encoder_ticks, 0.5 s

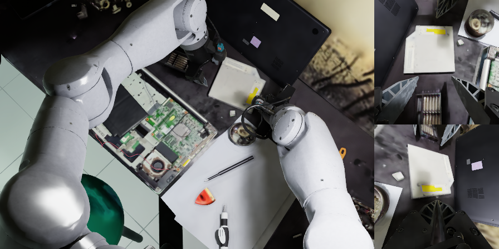R joints -21 -95 -31 -37 43 3 17, 546 149 30, 38 53 -76, 86 10 50, 0. L joints 39 -51 -35 -43 2 9 -69, 504 307 33, 11 -32 -94, -95 -31 0, 69. Camera 92 7 1102, 24 22 -95, 68 -74 0
1809,971,1695,1624,2541,2084,2241,0,2492,1462,1649,1564,2072,2150,1264,69

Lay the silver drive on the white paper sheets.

1793,963,1690,1656,2537,2067,2244,0,2496,1447,1648,1595,2070,2136,1272,68
